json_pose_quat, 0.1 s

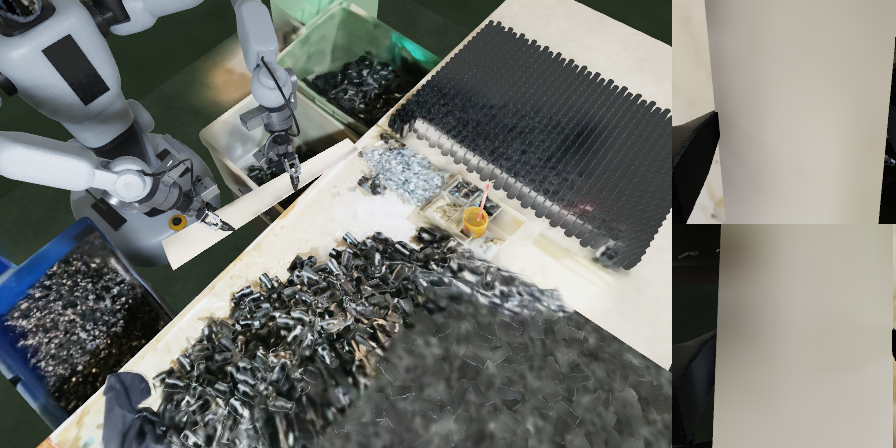R 576 17 52, 33 41 -85, 94 -18 28, 78. L 615 213 52, 26 -21 -94, -94 19 -30, 78. Camera 1152 -195 1095, -30 34 -89, 75 66 0
{"right": {"position": [0.576, 0.017, 0.052], "rotation": [0.044, -0.720, -0.638, -0.269], "gripper": 0.078}, "left": {"position": [0.615, 0.213, 0.052], "rotation": [0.037, -0.616, 0.770, -0.165], "gripper": 0.078}}

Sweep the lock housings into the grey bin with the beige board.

{"right": {"position": [0.608, 0.009, 0.050], "rotation": [0.066, -0.707, -0.654, -0.262], "gripper": 0.037}, "left": {"position": [0.634, 0.206, 0.053], "rotation": [0.032, -0.641, 0.751, -0.153], "gripper": 0.037}}
